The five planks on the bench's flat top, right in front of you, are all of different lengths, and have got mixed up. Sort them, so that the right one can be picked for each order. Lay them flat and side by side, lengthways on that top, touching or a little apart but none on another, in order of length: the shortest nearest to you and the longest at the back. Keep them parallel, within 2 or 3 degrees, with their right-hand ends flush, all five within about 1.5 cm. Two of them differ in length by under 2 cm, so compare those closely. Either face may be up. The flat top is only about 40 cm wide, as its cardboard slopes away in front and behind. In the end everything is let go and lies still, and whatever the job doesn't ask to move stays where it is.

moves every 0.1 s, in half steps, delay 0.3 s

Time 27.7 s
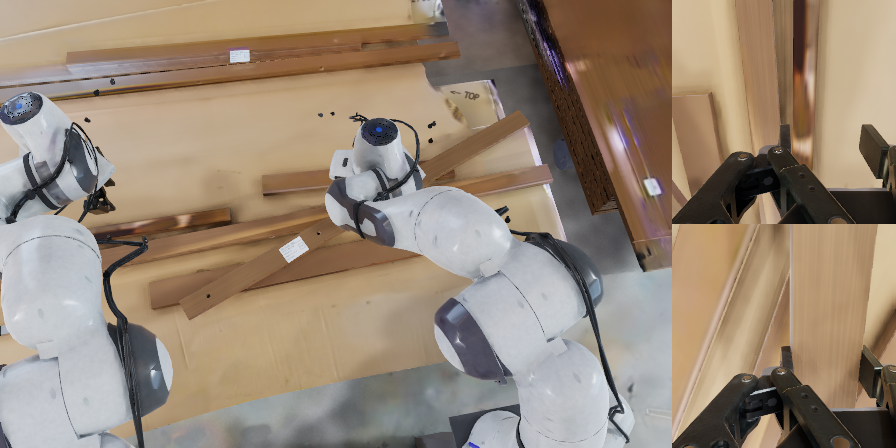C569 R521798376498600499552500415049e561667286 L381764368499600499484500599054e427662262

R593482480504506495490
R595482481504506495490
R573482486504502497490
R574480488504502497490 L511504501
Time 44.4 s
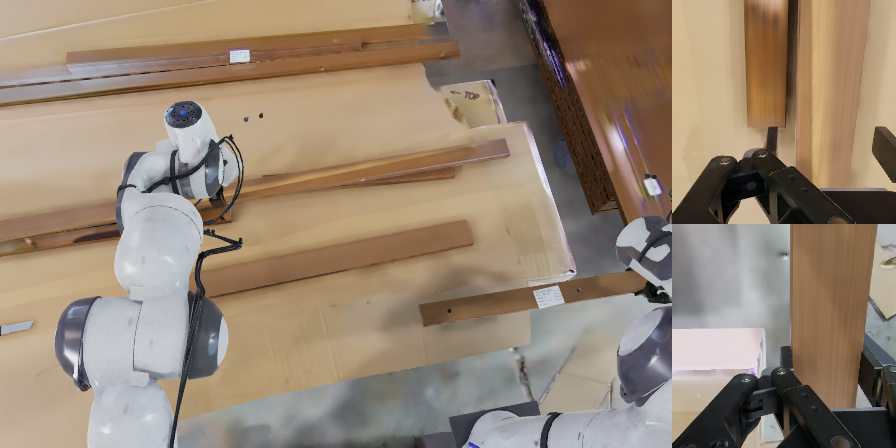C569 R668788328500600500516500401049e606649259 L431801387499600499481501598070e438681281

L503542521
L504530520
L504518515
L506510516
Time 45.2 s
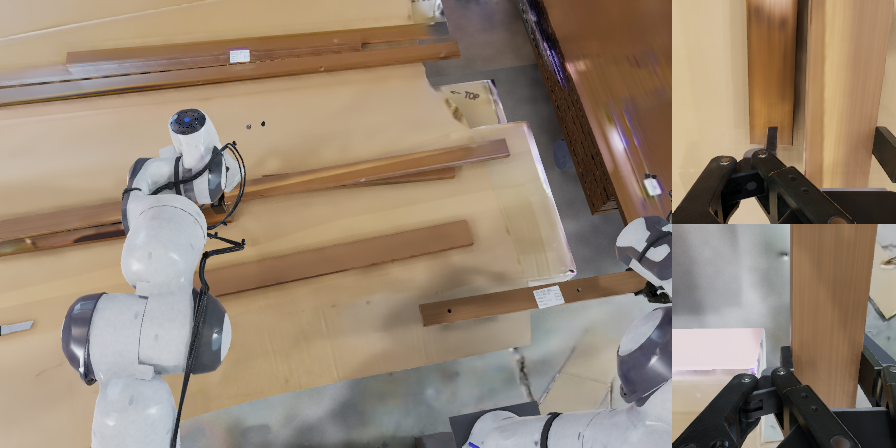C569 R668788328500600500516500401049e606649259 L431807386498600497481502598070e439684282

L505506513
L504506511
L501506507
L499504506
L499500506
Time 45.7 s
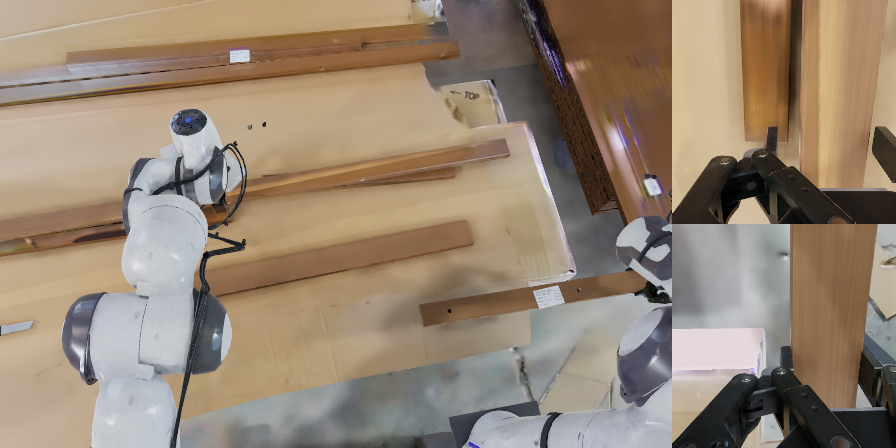C569 R668788328500600500516500401049e606649259 L431807387498600499481501598070e439684282

L500498504501500498460
L502498501501500498460
L503498499501500498460
L504500497500500500460
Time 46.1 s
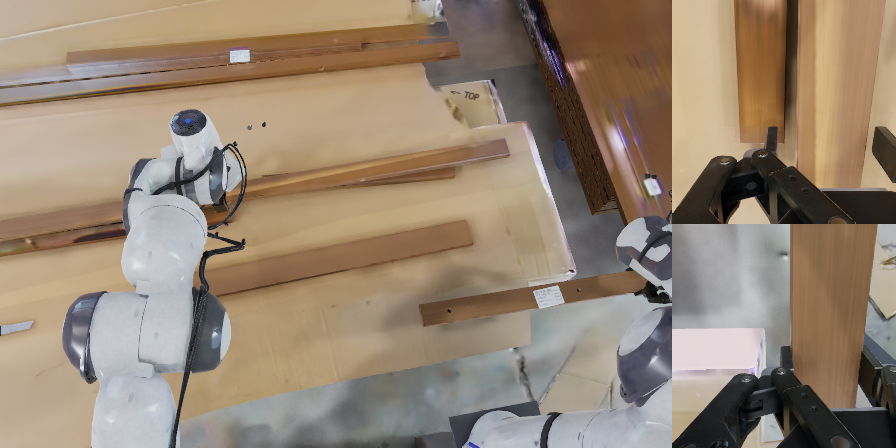C569 R668788328500600500516500401049e606649259 L431808388498600499481500598070e438685283

L503500495498500499460
L503500495498500499460
L503500495498500499460
L503500495
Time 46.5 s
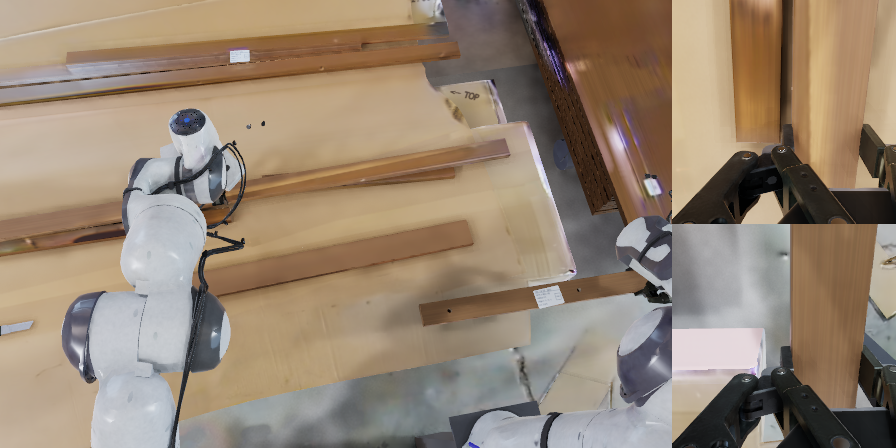C569 R668788328500600500516500401049e606649259 L431807389498600500481500598050e438685283

L503500495
L503500495
L503500495
L503488495
L503476493
L498454495
L493432497
L474426517
L455422543
L437430568504504500490
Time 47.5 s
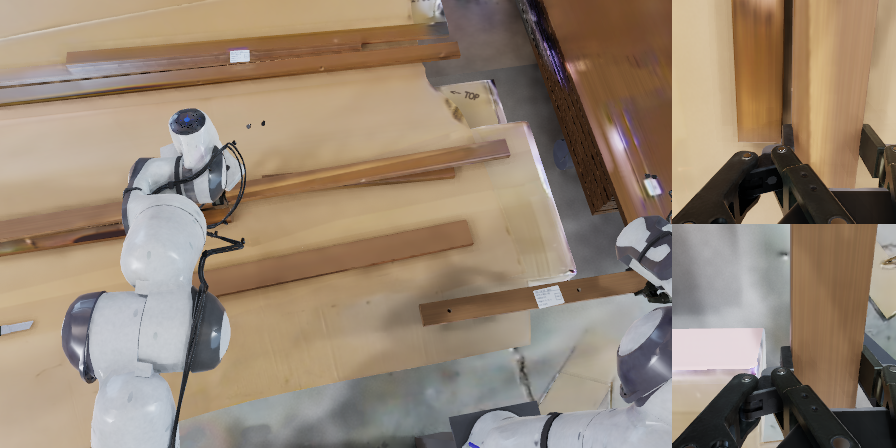C569 R668788328500600500516500401049e606649259 L431807387499600498481502598050e438685283

L427442581506506501490
L430460582506506501490
L450472569505506503490
L464482563505504503490
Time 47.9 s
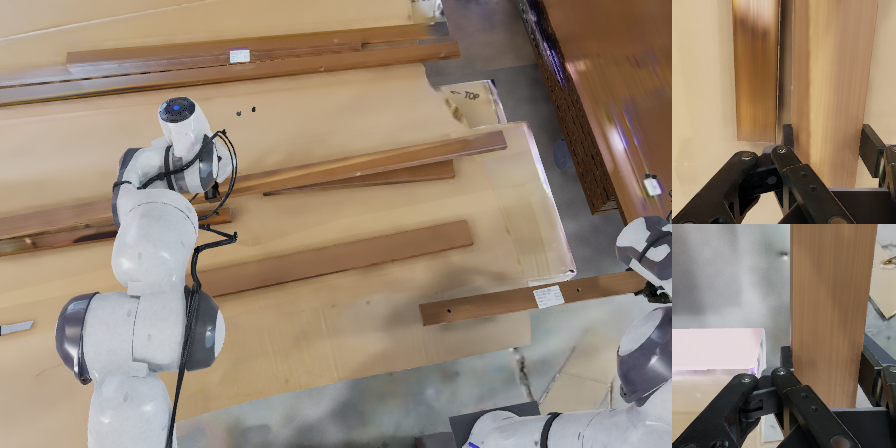C569 R668788328500600500516500401049e606649259 L425801391500600497480503598050e435686284

L473482558505506503490
L476478555505506503490
L474474550505506503490
L474470545505504503490
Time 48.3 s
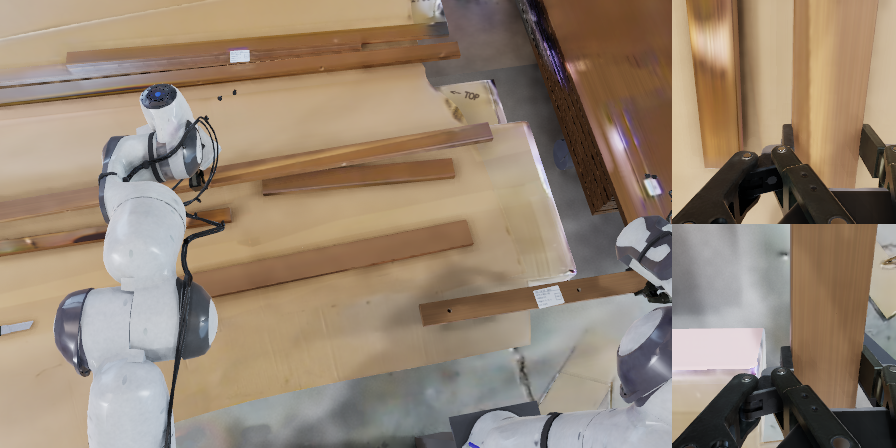C569 R668788328500600500516500401049e606649259 L419802397500600497481503598050e432692287

L478468538505504503490
L482470534506504501490
L486474529504504500490
L487478527
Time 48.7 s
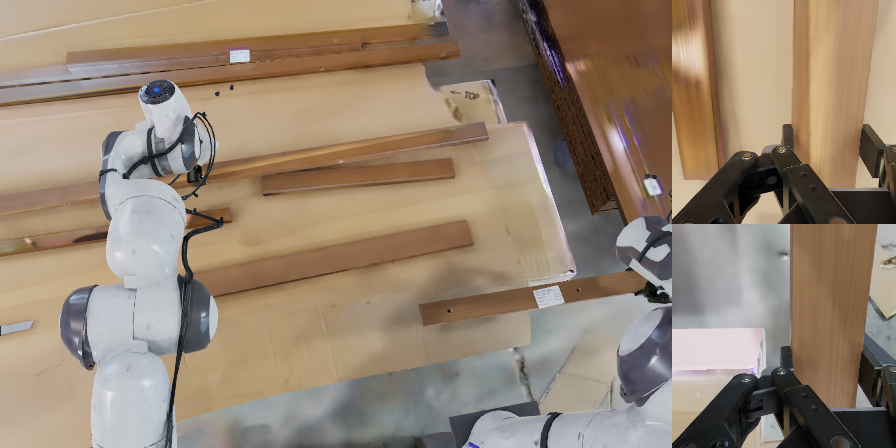C569 R668788328500600500516500401049e606649259 L416804401499600497482503598050e431697290

L487480527
L488476525505504503490
L489470524505504503490
L492464523505504503490
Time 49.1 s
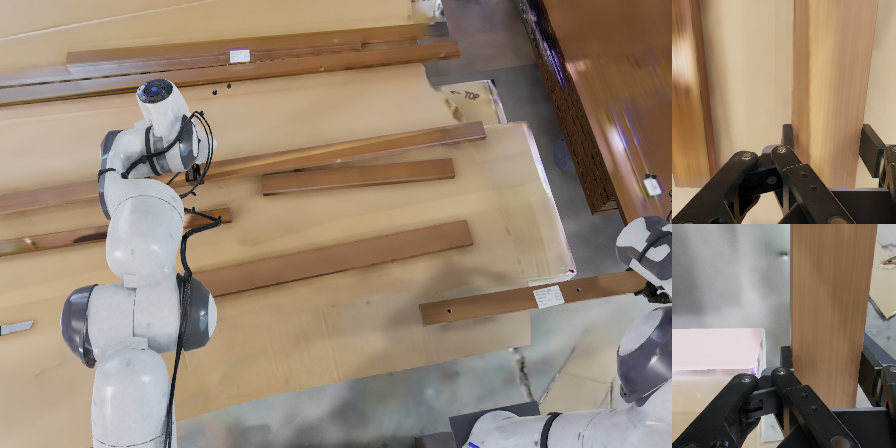C569 R668788328500600500516500401049e606649259 L415806402500600497482503598050e430700291

L491460524505502503490
L492458523505502503490
L492460523505502503490
L491466518
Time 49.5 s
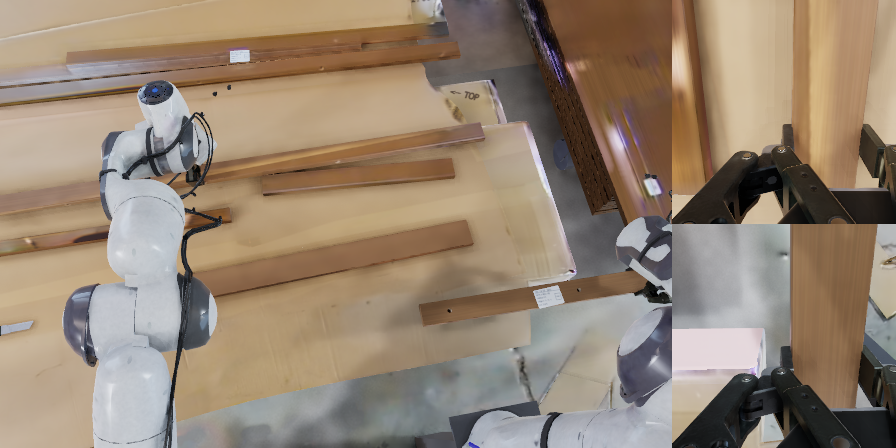C569 R668788328500600500516500401049e606649259 L415808402500600497482503598050e429701291

L491476509
L493486501
L494496495
L496500494
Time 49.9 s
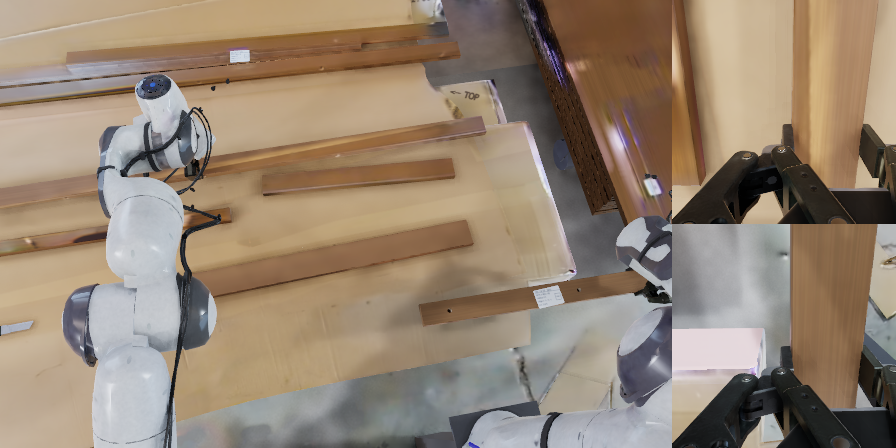C569 R668788328500600500516500401049e606649259 L415803406500600500483500598050e429701291

L496500494
L498500495
L500500496
L500500496
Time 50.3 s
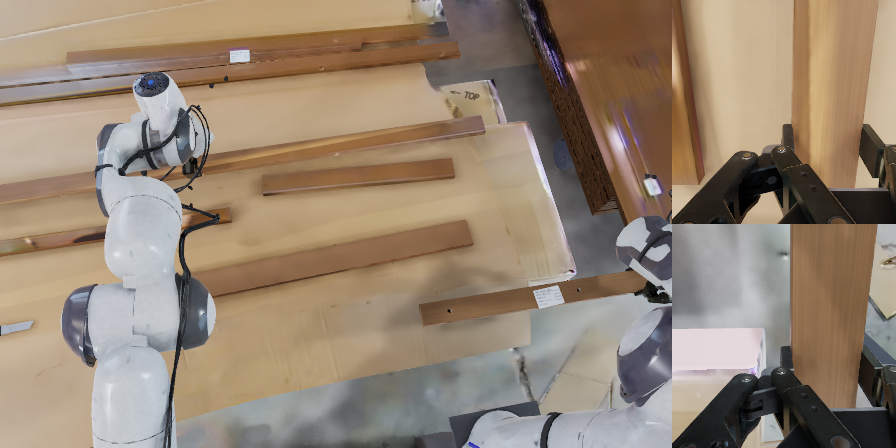C569 R668788328500600500516500401049e606649259 L414803406499600499483500599050e429701291

L500500496
L500512500
L497524505
L497532505
L498542508
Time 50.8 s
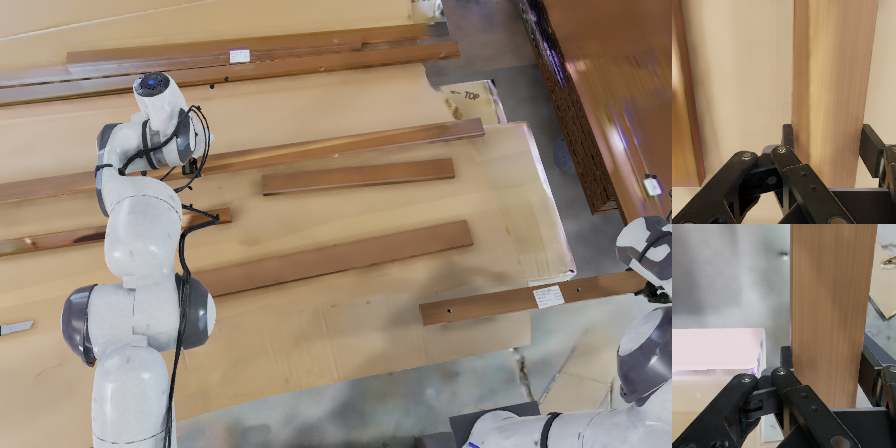C569 R668788328500600500516500401049e606649259 L414803405499600499483501599050e429702291

L498548510
L498550514
L499538513
L499524511
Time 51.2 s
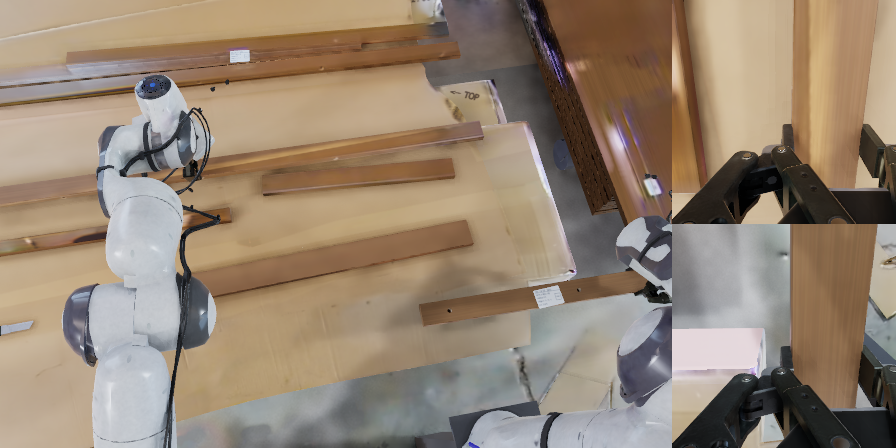C569 R668788328500600500516500401049e606649259 L414806404499600497483502599050e429703292

L501512512
L501506512
L501504512
L502506510
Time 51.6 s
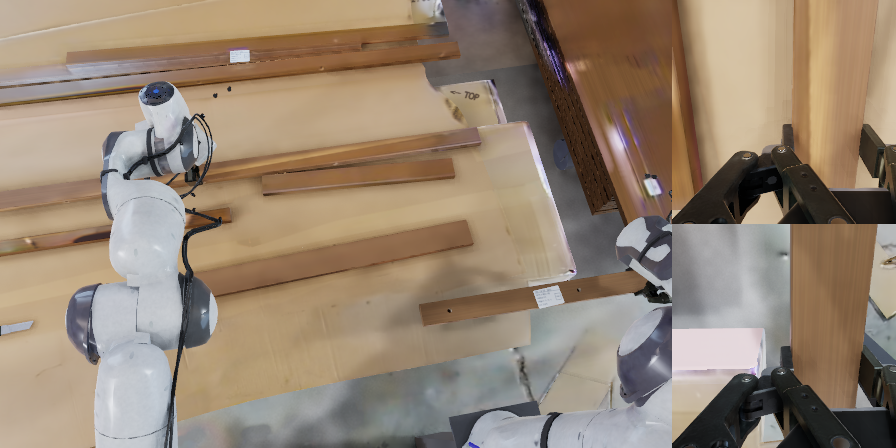C569 R668788328500600500516500401049e606649259 L413810404499600497483503599050e429704292

L502506510
L503506508
L502506505
L500504504
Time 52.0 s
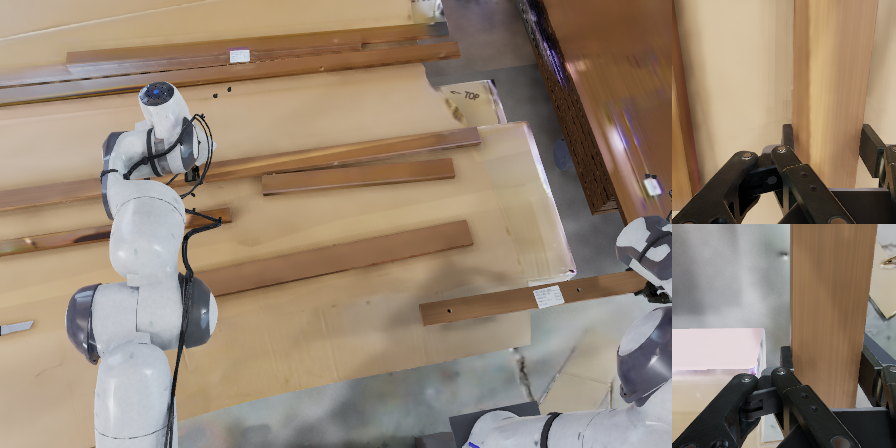C569 R668788328500600500516500401049e606649259 L413810404498600498483501599050e429704292

L498504504501500498519
L498504504500500500519
L499502502500500500519
L499504502500500500514
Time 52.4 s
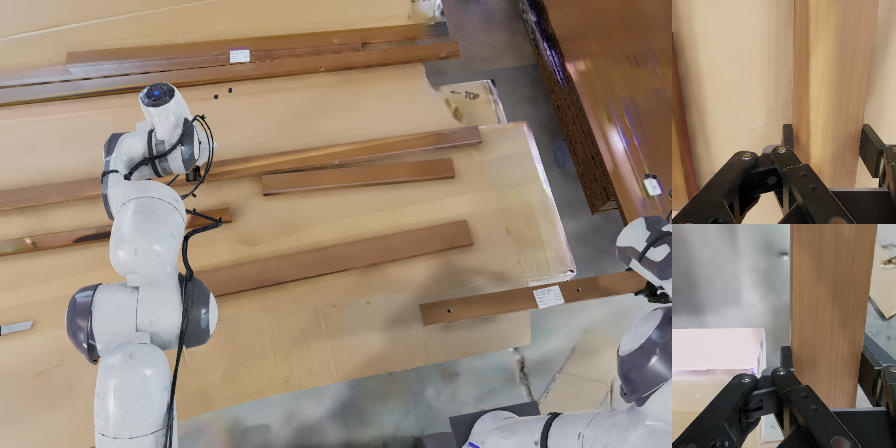C569 R668788328500600500516500401049e606649259 L414811405499600499483501599050e429704292

L501512494
L502518490
L502520490
L502518492
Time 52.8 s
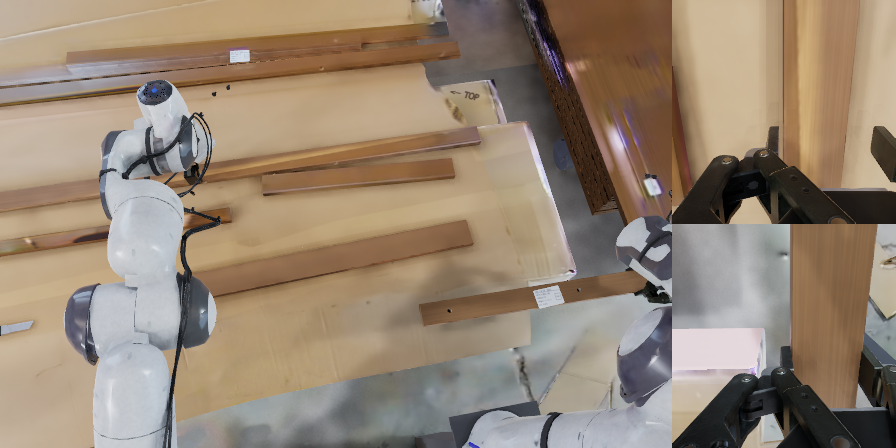C569 R668788328500600500516500401049e606649259 L413808406499600501483499599068e428704292

L501514494
L500508496
hold
hold
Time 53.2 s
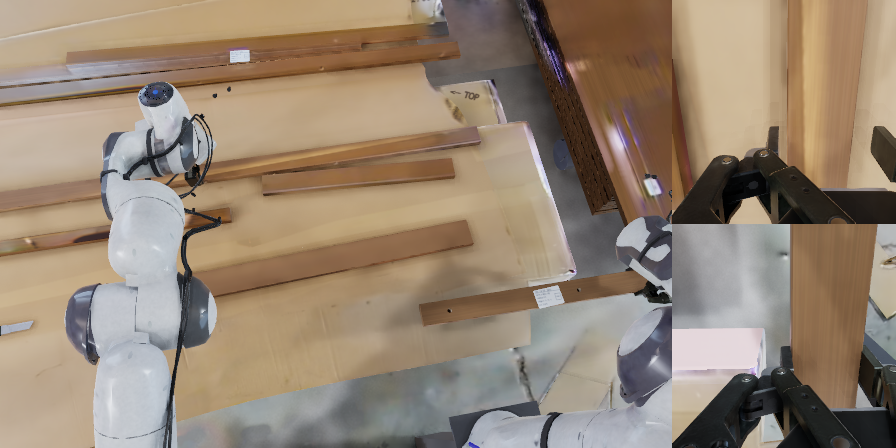C569 R668788328500600500516500401049e606649259 L414811405499600500483500599068e428705292

L500480500
L499464497
L508438488
L515416478
L538426456
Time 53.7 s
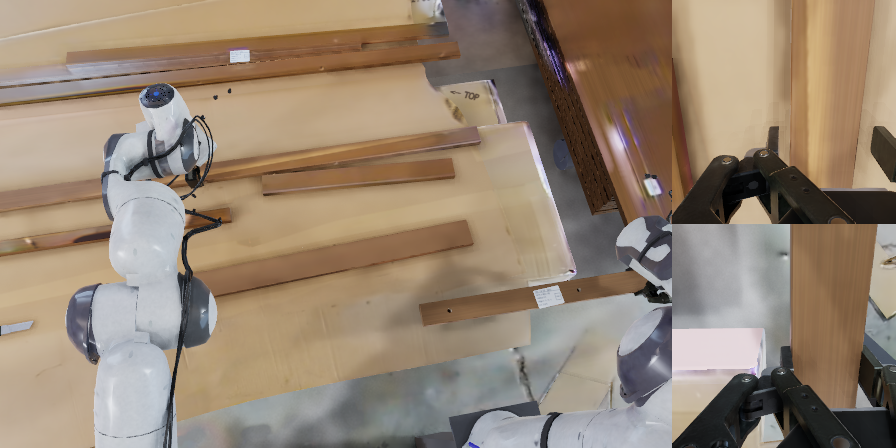C569 R668788328500600500516500401049e606649259 L414811405499600499483500599068e428704292

L559444435
L564468430
L571484425
L571492425
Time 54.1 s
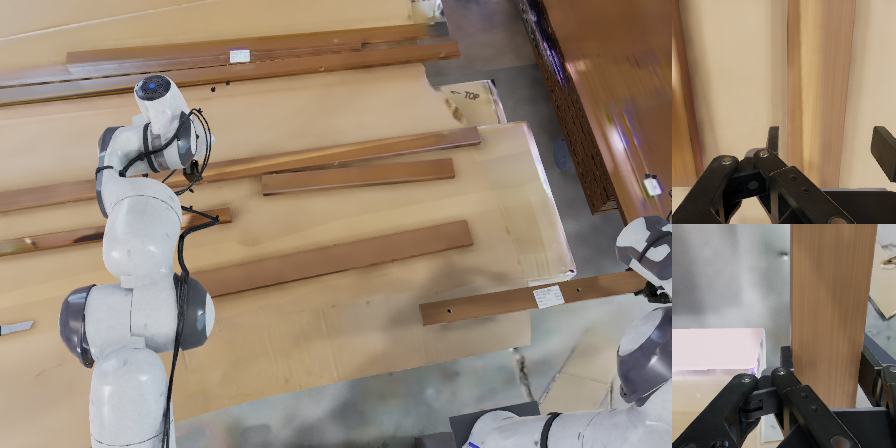C569 R668788328500600500516500401049e606649259 L417801404500600500484500599068e430697290

L571494423501494503500
L572492421501494503505
L573490419501494503505
L571488420502496501505
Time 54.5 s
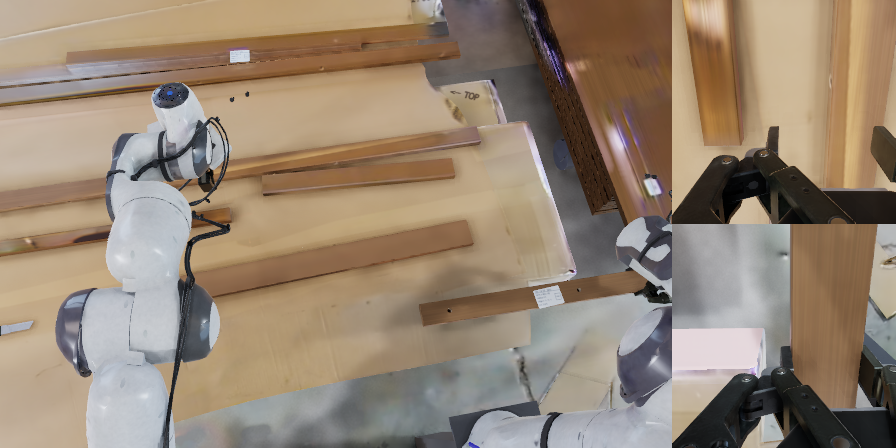C569 R668788328500600500516500401049e606649259 L427800396500600499484501599068e434689285

L570488422
L568488421
L567488423502494501500
L567488423502494501500
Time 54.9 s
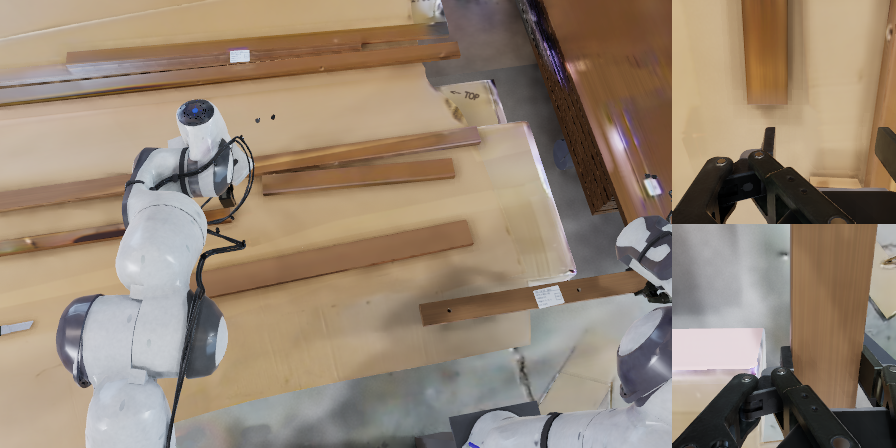C569 R668788328500600500516500401049e606649259 L440801386500600499484501599074e439680280

L569486424504494502500
L568488426504494502500
L568488426504494502506
L566488425502494501506
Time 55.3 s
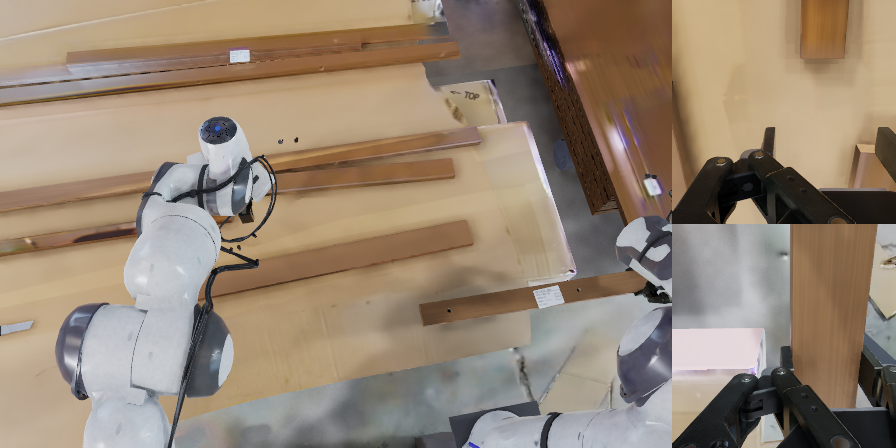C569 R668788328500600500516500401049e606649259 L452801376500600498483502598074e443675274

L564488429502494501505
L564488429504494502500
L564488430504494502500
L564488430504494502500
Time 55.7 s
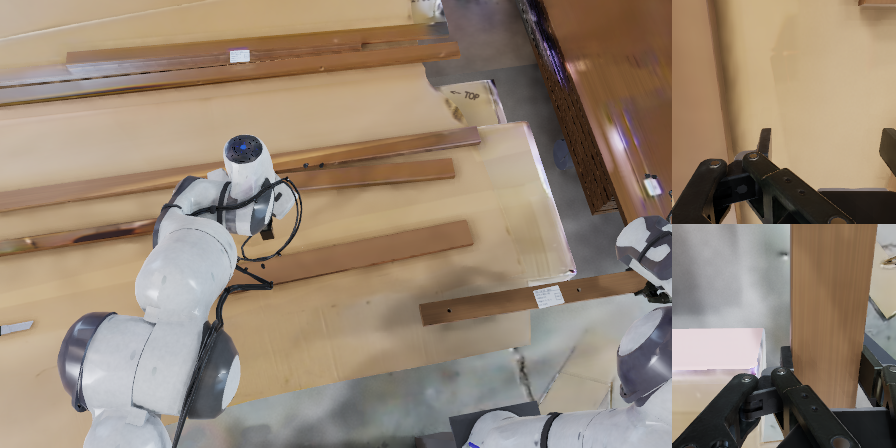C569 R668788328500600500516500401049e606649259 L464801366500600498482502598079e446670269

L565488431504494502500
L565486431504494500500
L559488435504496500500
L541488451
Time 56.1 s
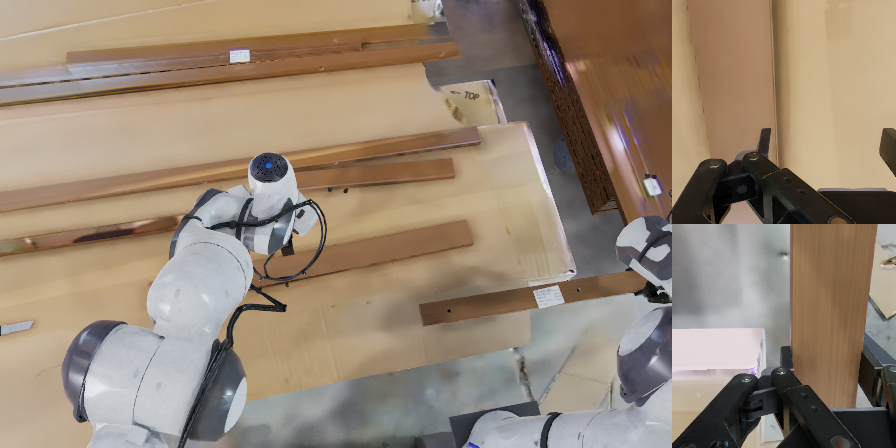C569 R668788328500600500516500401049e606649259 L475801357499600498481502598079e449667265

L528496460503496499505
L520504467503494499505
L517508473502494501505
L516510475504494502500
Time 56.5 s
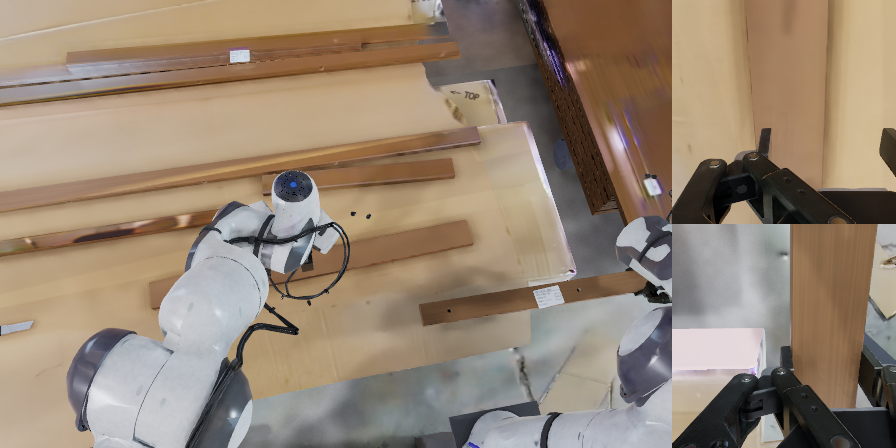C569 R668788328500600500516500401049e606649259 L484801349499600498481502598079e452665261

L516508481504494500500
L510510487504496500500
L503512493
L500514496
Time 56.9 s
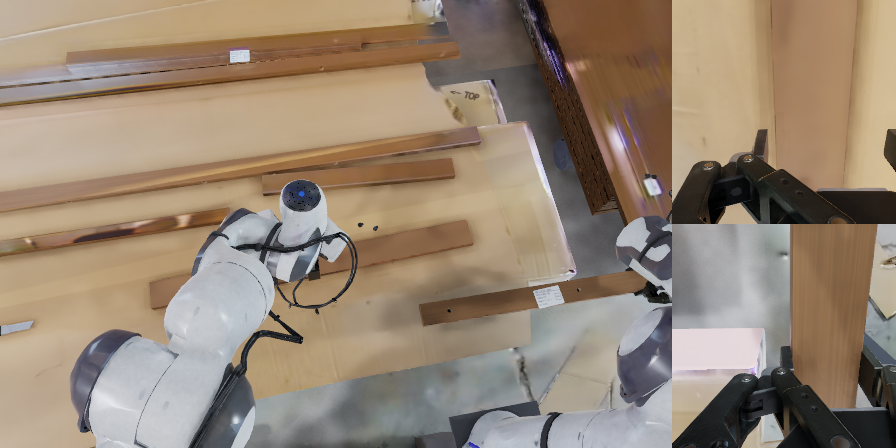C569 R668788328500600500516500401049e606649259 L487803346499600498480502598084e453665260

L498518499
L500522500
L500520500
L499514502
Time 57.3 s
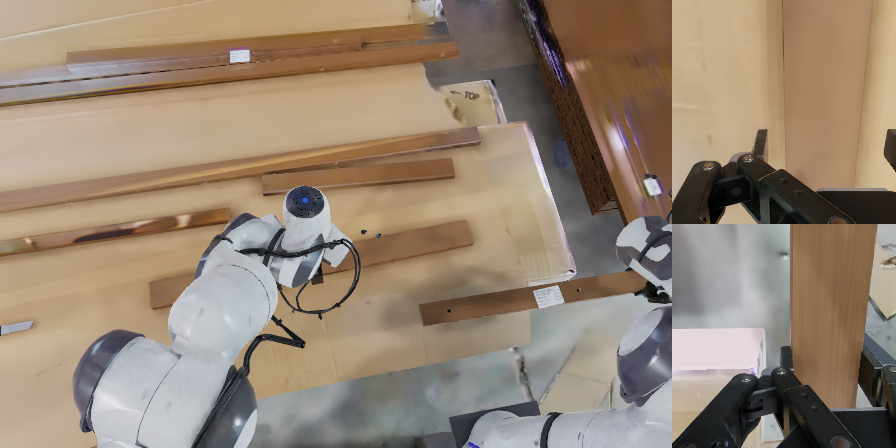C569 R668788328500600500516500401049e606649259 L488804344499600498481501598084e453665260

L499508502502494501500
L498504504502494501500
L500502504503494499500
L500502504
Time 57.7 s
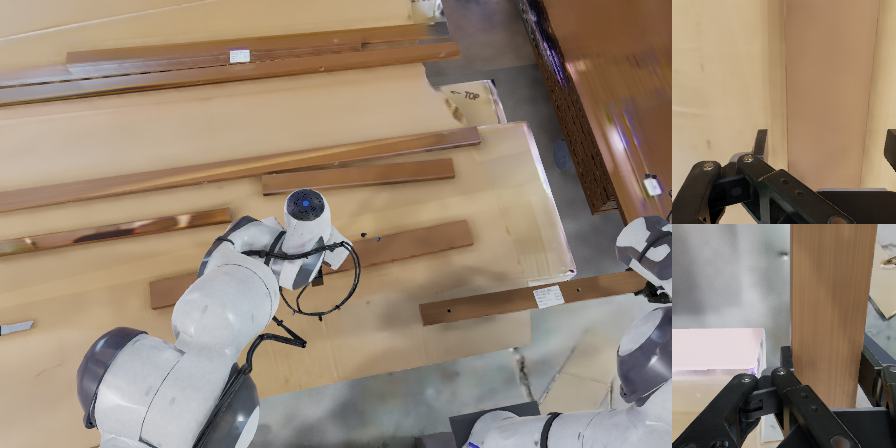C569 R668788328500600500516500401049e606649259 L488806344499600498481502598084e454665261

L498502504
hold
hold
hold
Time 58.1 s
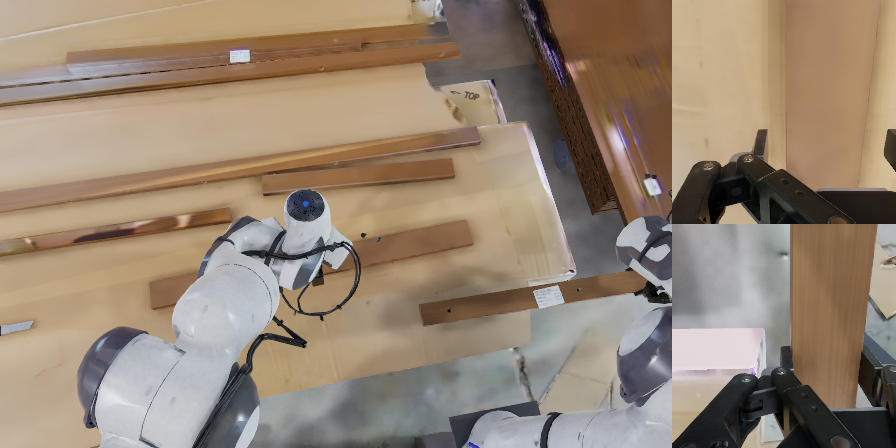C569 R668788328500600500516500401049e606649259 L489806344499600499479501598084e454666261

hold
hold
hold
hold
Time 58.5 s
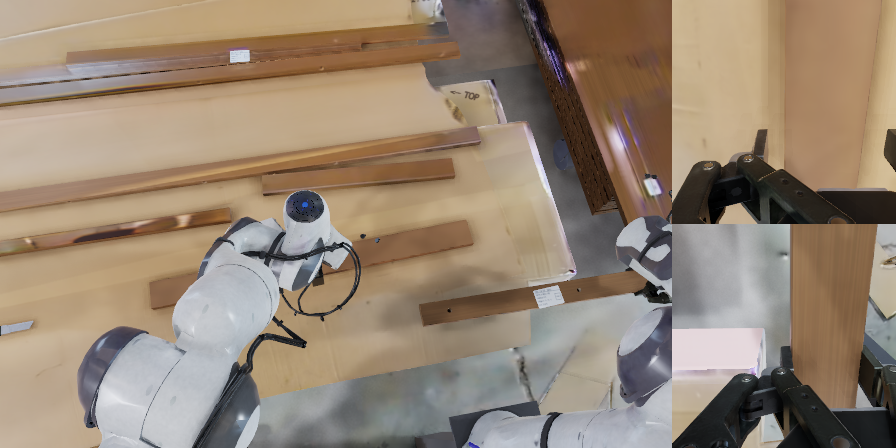C569 R668788328500600500516500401049e606649259 L488807344499600499478500598084e454666261

hold
L505510504
L505520509
L505528509
L505534509
L505536509
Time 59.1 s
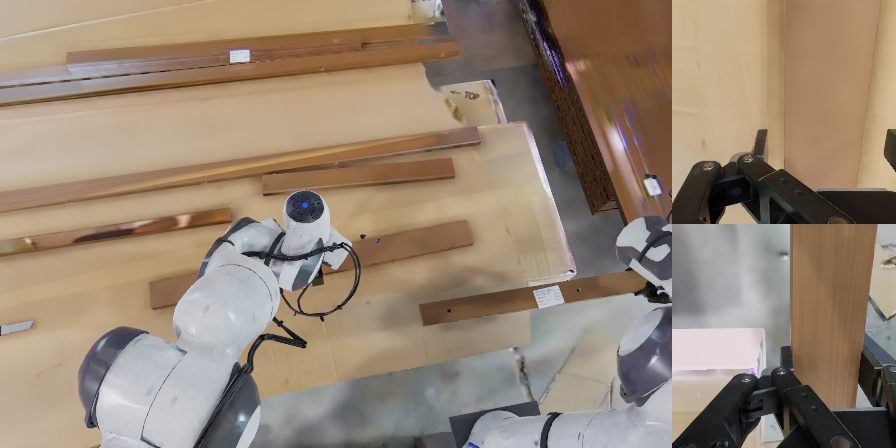C569 R668788328500600500516500401049e606649259 L488807344499600500478500598084e454666261

L506534510
L506522505
L505510503
L505500503
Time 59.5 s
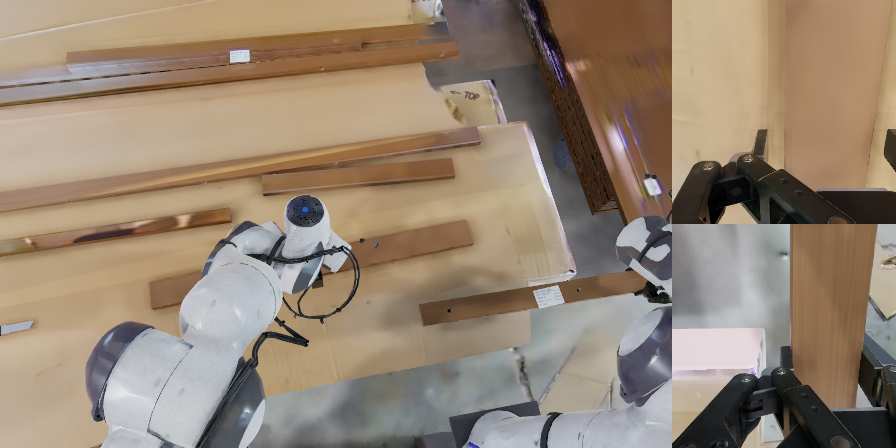C569 R668788328500600500516500401049e606649259 L488812344499600500478500598084e455668263

L507496503
L507496503
L507496503
L507496503
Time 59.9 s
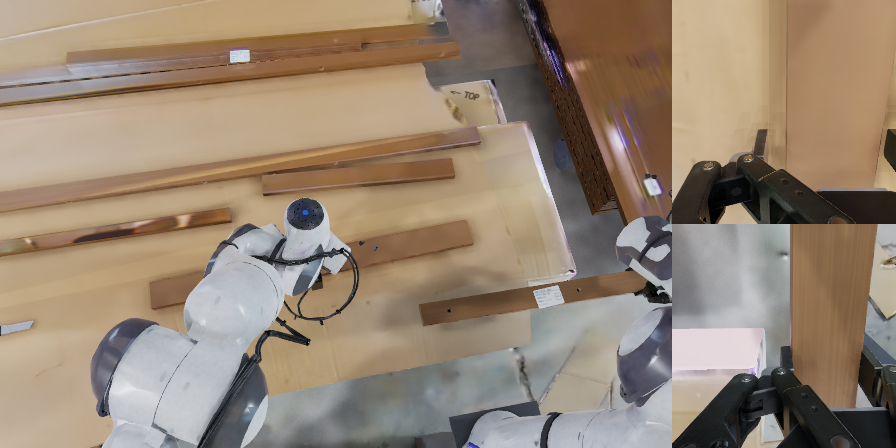C569 R668788328500600500516500401049e606649259 L488814344499600500478500598084e456669264

L507496503
L505496503
L504498502
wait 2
L498500499499502502460
L498500499499502502460
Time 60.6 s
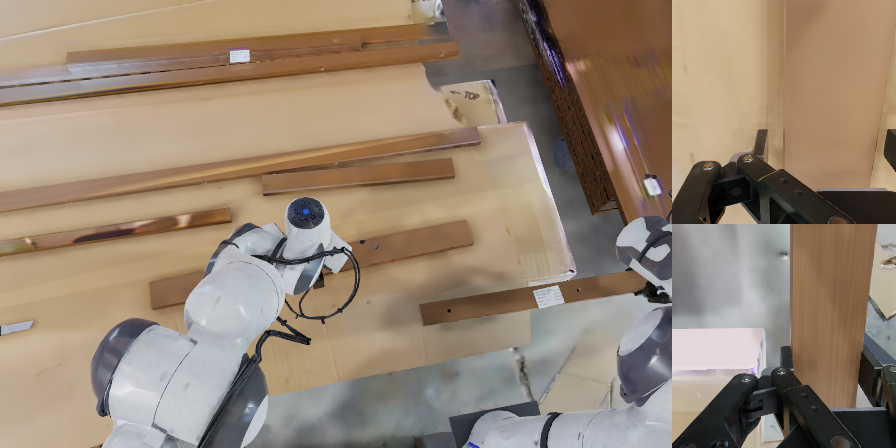C569 R668788328500600500516500401049e606649259 L488813345499600500478500597084e456669264

L498500499499502502460
L496502498499502502460
L496502498499502502460
L496502498499502502460
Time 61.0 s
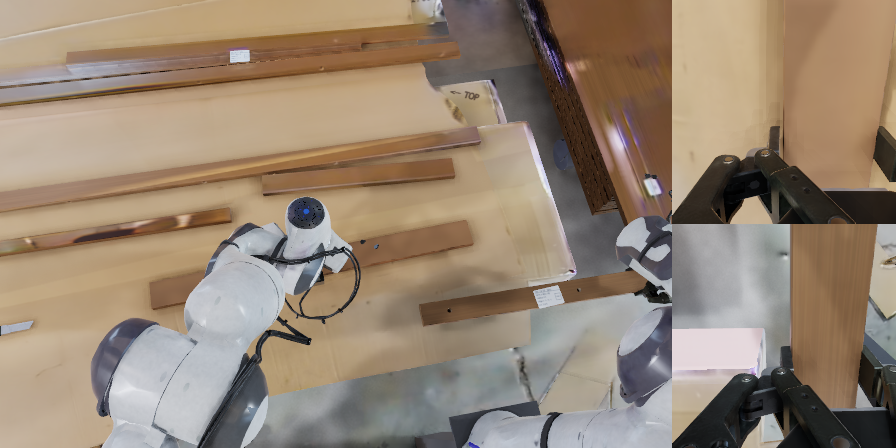C569 R668788328500600500516500401049e606649259 L489813345499600500478500597065e456669264

L496502498499502502460
L496502498
L496502498
L496502498
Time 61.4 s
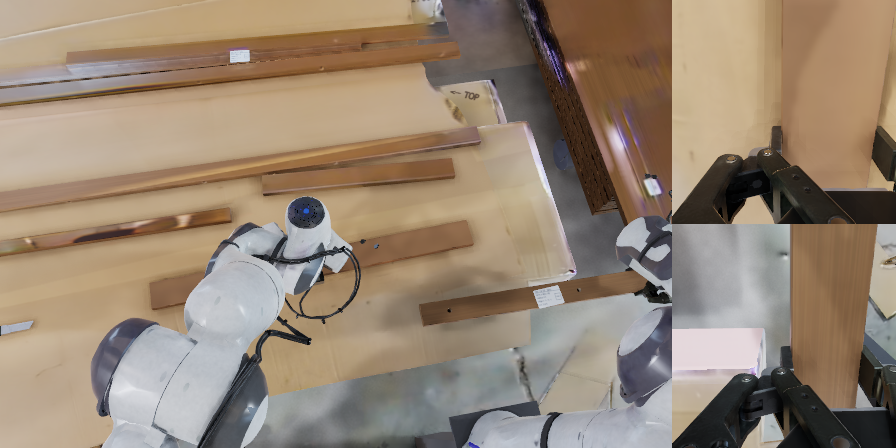C569 R668788328500600500516500401049e606649259 L489813345499600500478500597065e456669264

L496502498
L497486496
L495470496
L499438497
L502408501
L522402528
L543406555506500496490
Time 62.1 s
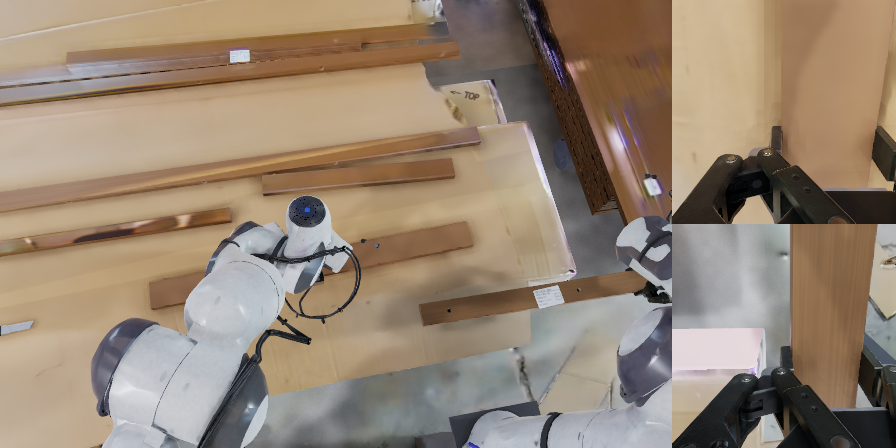C569 R668788328500600500516500401049e606649259 L488813344498600499478501598065e456669264

L543426558507500494490
L554450569506500496490
L559470576506502496490
L565482588506502496490
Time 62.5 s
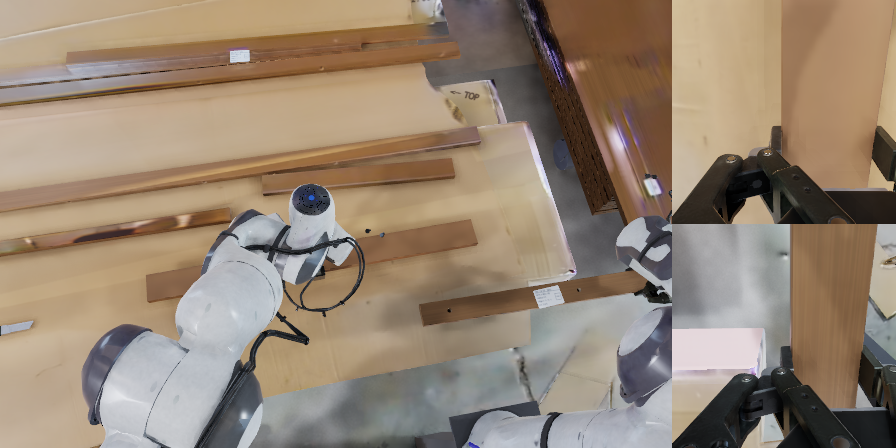C569 R668788328500600500516500401049e606649259 L490805346497600497480503598065e455667262

L556488577506500496490
L553492576506500496490
L549490569
L546486566505500498490
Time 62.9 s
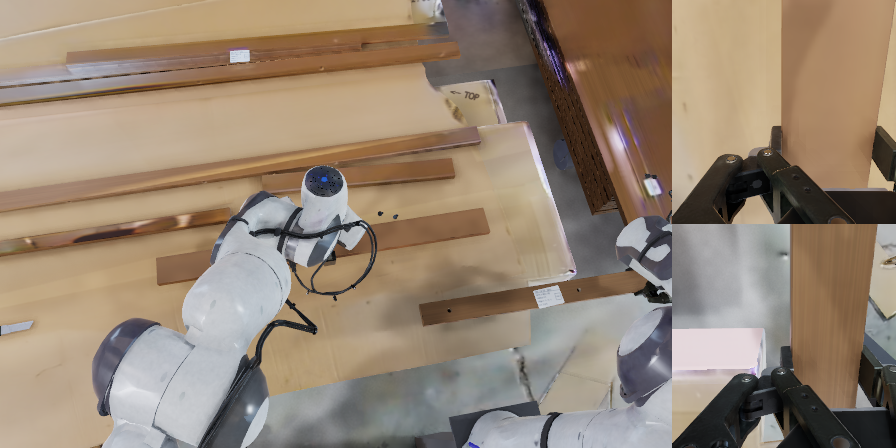C569 R668788328500600500516500401049e606649259 L497802355498600497482502598065e457670266

L544482561
L541480554506500496490
L536478546506500496490
L529482538506498496490
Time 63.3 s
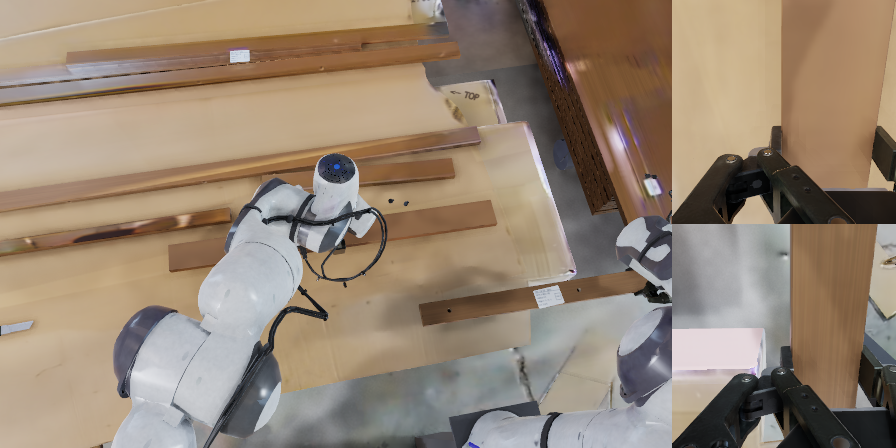C569 R668788328500600500516500401049e606649259 L502804361497600497484503599065e459676270

L525486532506498496490
L522490528506498496490
L521492525506498496490
L521492525506498496490
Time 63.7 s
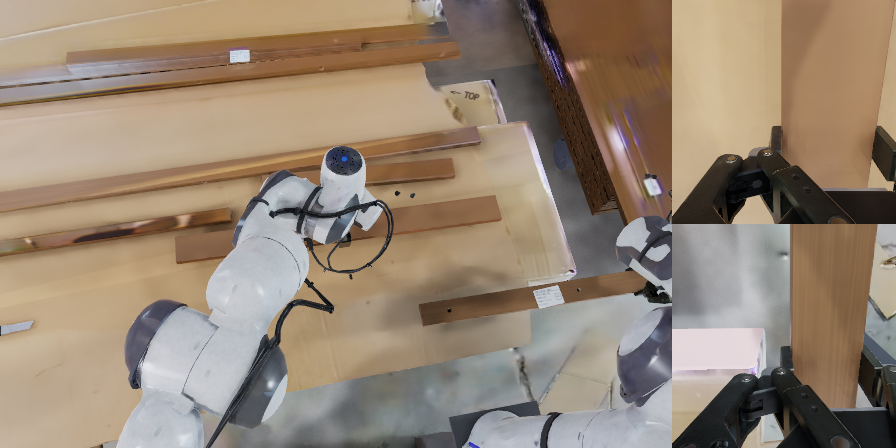C569 R668788328500600500516500401049e606649259 L504805365497600497484502599065e461680273

L521486525506498496490
L521480525506498496490
L519476525506498496490
L518472522506498496490
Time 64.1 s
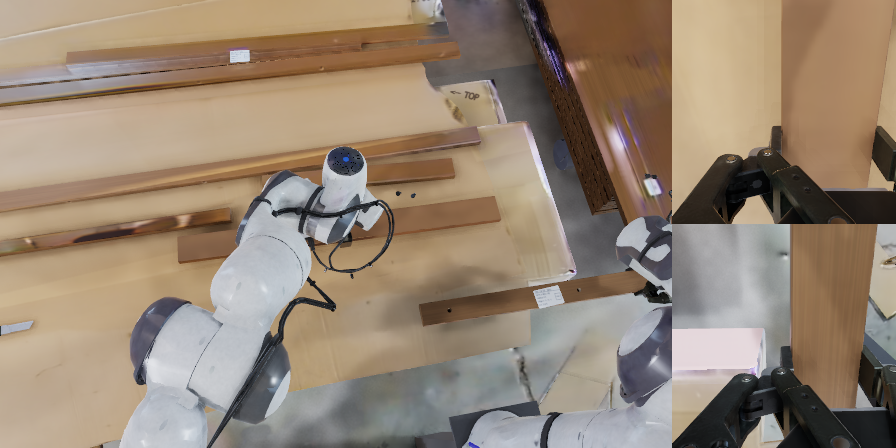C569 R668788328500600500516500401049e606649259 L505808365497600497484503599065e461682274

L517472521506498496490
L516472518506498496490
L515474516506498496490
L509482509
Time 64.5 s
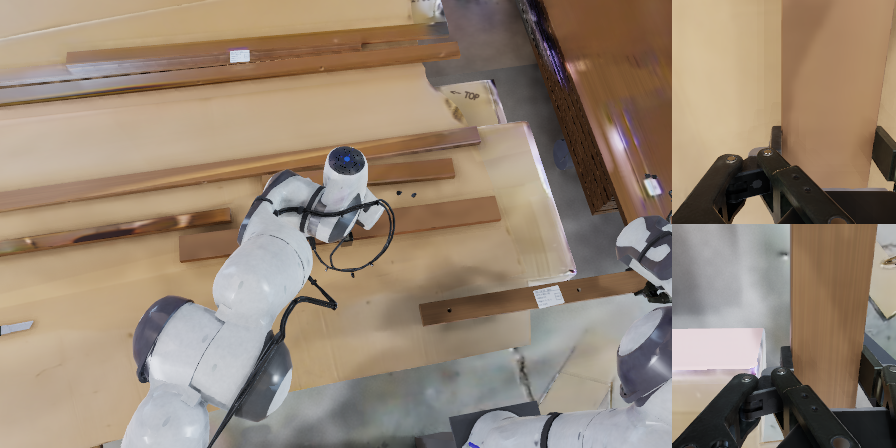C569 R668788328500600500516500401049e606649259 L505809366497600497484503599065e462683274

L504488502
L501494498
L499496497
L498498495
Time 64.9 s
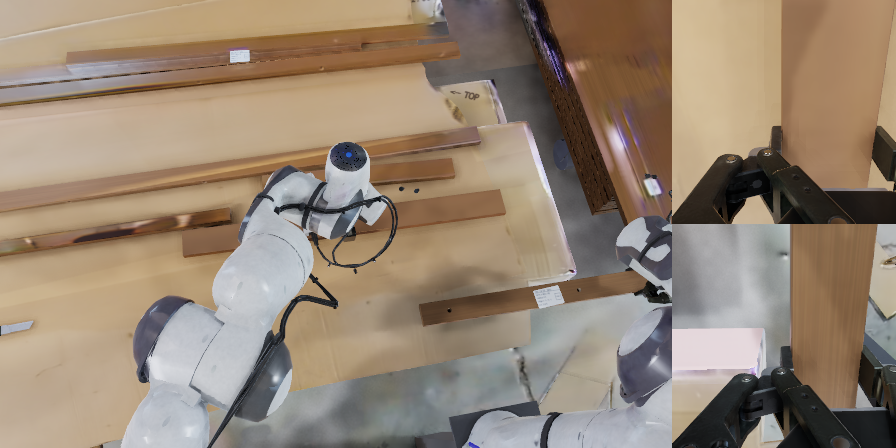C569 R668788328500600500516500401049e606649259 L507806369499600499484501599065e462683274

L498498495
L498500495
L498500495
L498500495
